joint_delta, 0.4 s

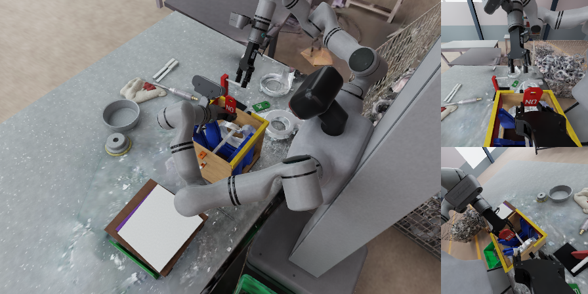R joints 64 72 -85 -70 -80 -109 178, 349 -102 338, -3 58 -82, 72 -55 -42, 57. L joints -50 -80 92 87 76 87 -136, 326 20 298, -3 -75 -66, -100 5 0, 41. Camera -27 595 1090, 31 -46 -83, -83 -56 0

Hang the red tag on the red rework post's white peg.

R576510489469494497419501 L500500500500500500500459
